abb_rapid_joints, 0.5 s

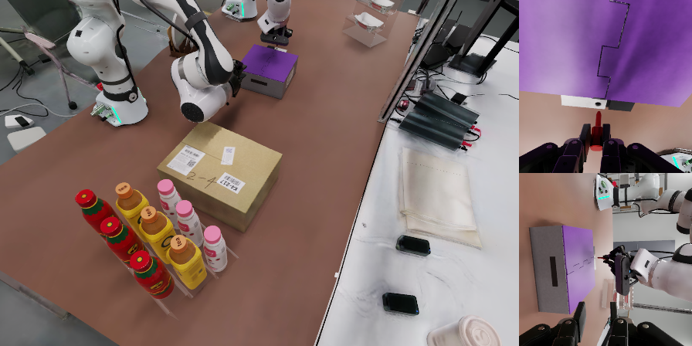R joints 21 9 -28 -140 77 91 121, 422 -313 231, -9 97 -20, -1 20 98, 30. L joints -48 42 -9 -76 17 82 16, 388 104 152, -17 56 -81, -96 -26 2, 13. Camera 846 -1122 841, -22 55 -80, 90 44 6
T_ROB_R: MoveAbsJ [20.8,8.9,-28.3,-140.5,76.7,90.9,121.0], vmax, fine, tool0;
T_ROB_R: g_MoveTo 29.9;
T_ROB_L: MoveAbsJ [-48.1,42.1,-9.2,-75.5,16.6,82.1,16.5], vmax, fine, tool0;
T_ROB_L: g_MoveTo 13.1;

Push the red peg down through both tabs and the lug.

T_ROB_R: g_MoveTo 30.0;
T_ROB_L: MoveAbsJ [-47.8,41.0,-9.2,-78.1,16.8,84.7,16.1], vmax, fine, tool0;
T_ROB_L: g_MoveTo 0.4;
